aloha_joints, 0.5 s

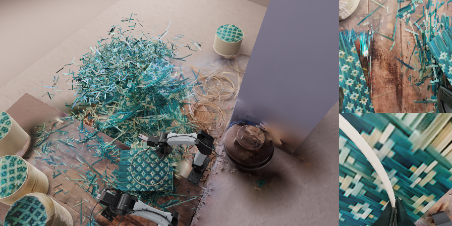R joints 15 83 59 -66 2 37, 232 -172 152, 2 -3 -100, -37 -93 2, 3. L joints 12 77 98 -84 5 12, 276 275 361, 46 1 -89, -2 -100 -2, 98. Camera -146 426 1751, 27 -47 -84, -87 -49 0
[0.216, 1.341, 1.707, -1.459, 0.087, 0.216, 1.00, 0.270, 1.449, 1.035, -1.147, 0.029, 0.650, 0.03]

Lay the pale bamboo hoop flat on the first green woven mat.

[0.216, 1.341, 1.707, -1.459, 0.087, 0.216, 1.00, 0.273, 1.485, 1.006, -1.104, 0.015, 0.635, 0.00]
